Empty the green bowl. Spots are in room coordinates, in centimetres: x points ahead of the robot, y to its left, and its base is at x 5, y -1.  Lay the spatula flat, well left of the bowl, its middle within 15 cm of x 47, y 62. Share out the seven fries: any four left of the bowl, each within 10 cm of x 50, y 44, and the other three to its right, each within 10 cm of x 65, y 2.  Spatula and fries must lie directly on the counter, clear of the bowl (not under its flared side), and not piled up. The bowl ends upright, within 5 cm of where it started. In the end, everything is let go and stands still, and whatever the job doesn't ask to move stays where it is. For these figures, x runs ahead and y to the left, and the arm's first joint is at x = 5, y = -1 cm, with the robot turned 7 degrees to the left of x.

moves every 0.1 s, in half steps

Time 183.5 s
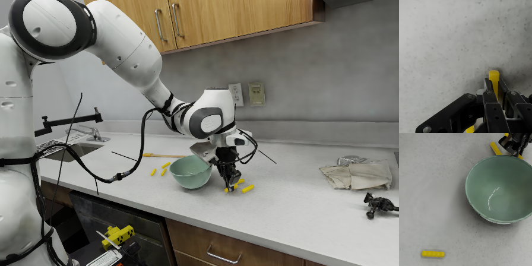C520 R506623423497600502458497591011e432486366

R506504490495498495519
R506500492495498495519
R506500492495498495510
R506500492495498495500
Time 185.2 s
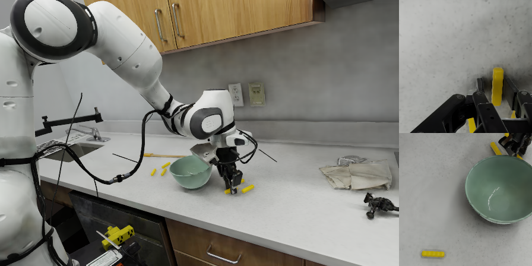C520 R507623422500600499457501590030e432486366

R496416491
R491386482
R482372463
R476368446
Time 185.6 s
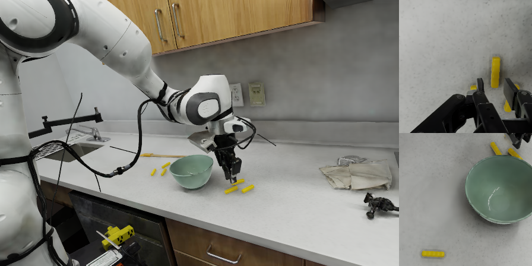C520 R508610421502600498458502591030e425482362

R470384442
R465404439504498507500
R466440455504496507500
R468468471504496507500
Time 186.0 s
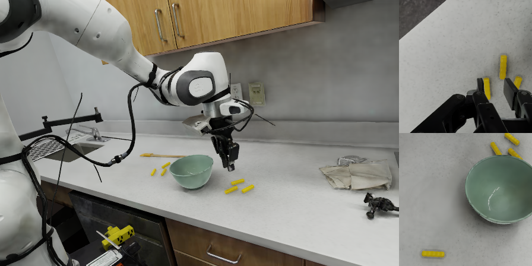C520 R507597414502600498459503591030e416478356

R472488487504496507500
R476498494504496507500
R478498495504496507500
R481496497504496507500
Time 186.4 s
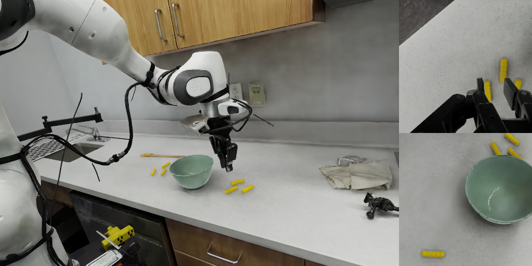C520 R505597413501600498459502591030e415477355

R485494498503496505500
R491492496
R493494498
R496496499
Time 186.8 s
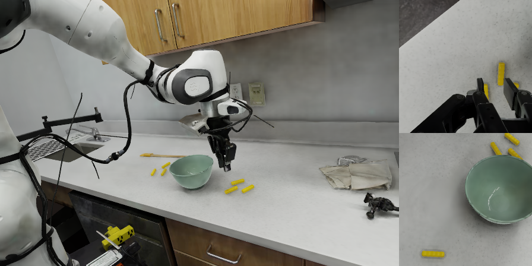C520 R504596412499600500457500590030e414477355

hold
hold
hold
hold
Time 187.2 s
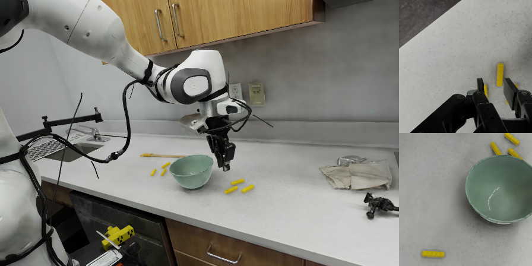C520 R503596412499600500457500590030e413477355

hold
hold
hold
hold
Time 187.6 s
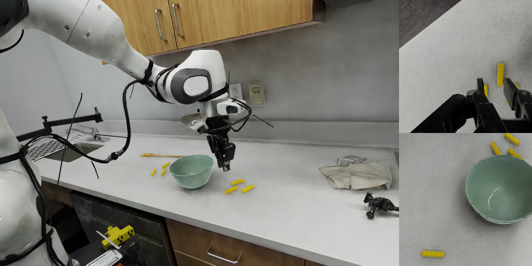C520 R503596412499600500457500590030e413477355

hold
hold
hold
hold
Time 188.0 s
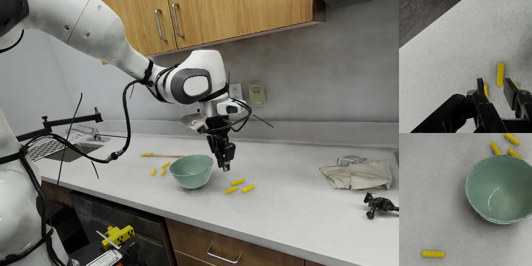C520 R503596412499600500457500590030e413477355

hold
hold
hold
hold
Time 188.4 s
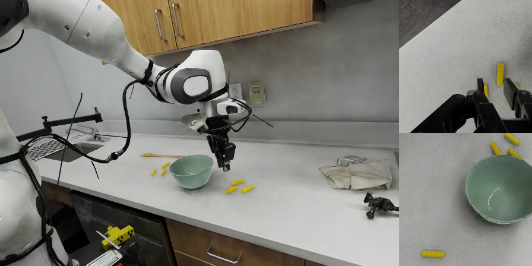C520 R503596412499600500457500590030e413477355

done
